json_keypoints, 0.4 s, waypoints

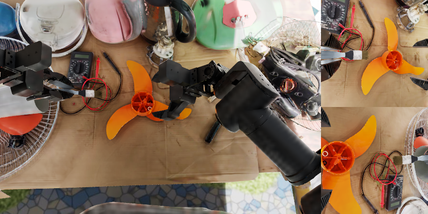R 410 26 68, -1 71 -71, 100 2 0, 94. L 407 250 134, 5 -49 -87, -99 -10 0, 17. Camera 151 -3 841, 29 0 -96, 1 -100 0
{"right": {"points": [411.6, -58.6, 153.2, 352.9, 25.0, 68.2, 467.3, 27.0, 68.1]}, "left": {"points": [401.0, 308.7, 238.4, 388.5, 247.8, 134.2, 424.9, 251.5, 134.1]}}

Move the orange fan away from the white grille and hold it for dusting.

{"right": {"points": [416.6, -34.7, 142.6, 356.5, 47.7, 57.3, 470.8, 52.1, 57.8]}, "left": {"points": [400.1, 309.2, 239.1, 395.4, 248.8, 135.0, 415.3, 250.6, 135.0]}}
